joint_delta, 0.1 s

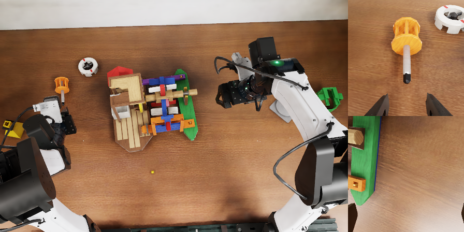R joints 6 105 82 -53 -16 -6, 387 -160 132, 16 30 -94, 27 -93 -25, 94. L joints 23 108 30 46 12 9, 398 380 51, 85 13 -50, 15 -99 0, 35. Camera 19 32 914, 37 -2 -93, -4 -100 0

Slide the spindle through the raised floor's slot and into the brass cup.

R503510487515575615501 L500500500500500500501
